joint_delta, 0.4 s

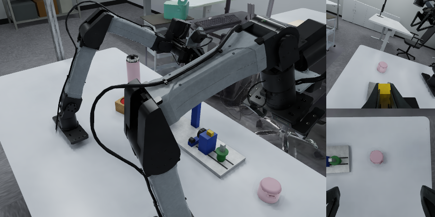R joints -13 77 98 -83 -6 -12, 276 -357 319, 47 0 -88, 0 -100 0, 98. L joints -14 115 86 8 75 1, 432 35 267, 1 -100 -9, -95 -3 32, 12. Camera -234 -591 692, 50 66 -56, 79 -61 0

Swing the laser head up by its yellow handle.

L506503500511503469488
